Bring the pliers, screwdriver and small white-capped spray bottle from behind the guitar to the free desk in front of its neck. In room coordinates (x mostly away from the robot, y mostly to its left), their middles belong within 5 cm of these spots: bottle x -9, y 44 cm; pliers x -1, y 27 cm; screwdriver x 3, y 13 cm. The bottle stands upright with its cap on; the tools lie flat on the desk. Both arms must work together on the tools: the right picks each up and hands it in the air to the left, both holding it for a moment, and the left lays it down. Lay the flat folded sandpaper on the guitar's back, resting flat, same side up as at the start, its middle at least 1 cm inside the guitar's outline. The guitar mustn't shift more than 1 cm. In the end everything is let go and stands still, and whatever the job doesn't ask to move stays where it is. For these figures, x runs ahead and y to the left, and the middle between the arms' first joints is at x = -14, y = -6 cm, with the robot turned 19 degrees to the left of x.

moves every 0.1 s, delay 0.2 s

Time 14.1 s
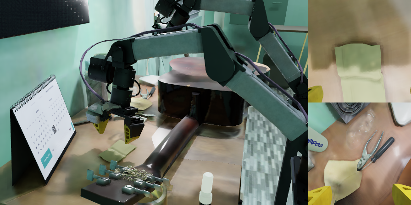C522 R504556541454581535580521556060 L471595427481596479417496556092

R495497504502503502500 L512516498497498494500
R495499504502503502500 L512516498497498494500
R496499503 L511515498497499494500
R497501502 L510512498497500495500
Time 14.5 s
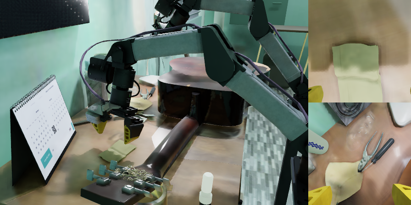C522 R503555542453580537581522555060 L471596428482596479416496554092

R498502501 L507507498498500496500
R498502500 L504502498
L500498498
L499497499
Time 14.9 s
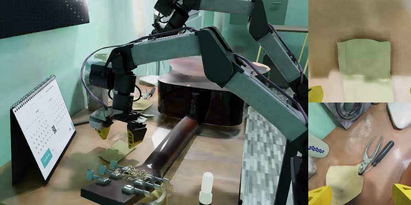C522 R502555542453580538581522554060 L474599427487596477416501554092

L498497499
L497497500
L497497500
L497497500
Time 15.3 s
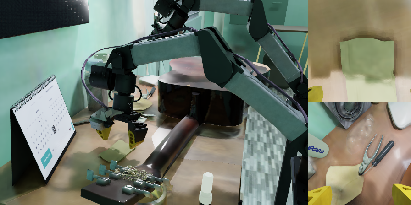C522 R502555542453580538581522554060 L474599427487596477416502554092

L498498499
hold
hold
R496504506500503501500 L499503501
